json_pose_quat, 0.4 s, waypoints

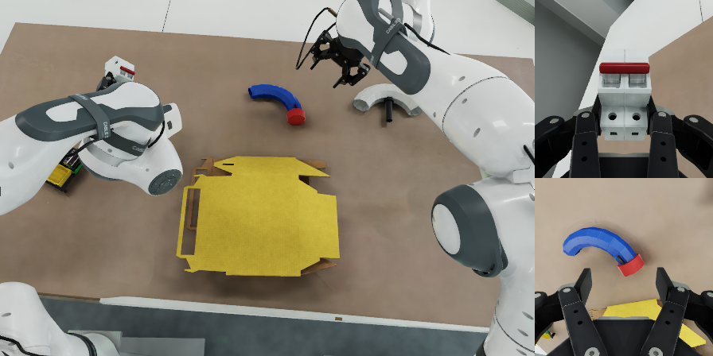R 690 -106 149, 3 38 -93, -45 -82 -35, 70. L 595 380 195, 83 52 -22, 19 -62 -76, 39. Camera 8 1 965, 43 2 -90, 7 -100 2
{"right": {"position": [0.690, -0.106, 0.149], "rotation": [0.189, -0.954, 0.228, 0.032], "gripper": 0.070}, "left": {"position": [0.595, 0.380, 0.195], "rotation": [0.417, -0.770, 0.131, -0.466], "gripper": 0.039}}

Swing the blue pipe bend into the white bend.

{"right": {"position": [0.747, -0.253, 0.097], "rotation": [0.020, -0.939, 0.344, 0.008]}, "left": {"position": [0.520, 0.449, 0.171], "rotation": [0.339, -0.822, -0.135, -0.438], "gripper": 0.000}}
